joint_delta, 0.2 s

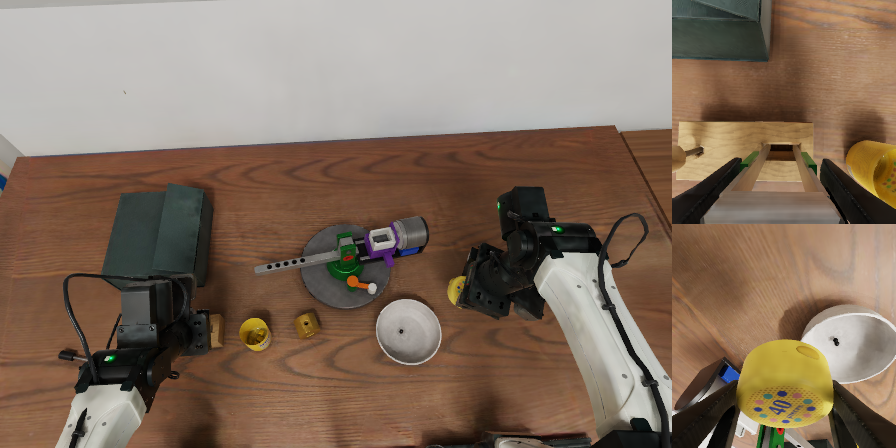R joints -5 83 66 -66 -12 109, 270 -241 160, 13 19 -97, -91 41 -4, 53. L joints -1 63 34 -33 -1 -1, 260 249 107, 48 0 -87, 1 -100 0, 49. Camera 55 -3 819, 48 -3 -88, -6 -100 -1

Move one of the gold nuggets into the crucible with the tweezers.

R500500500500500500490 L507526492523500505499
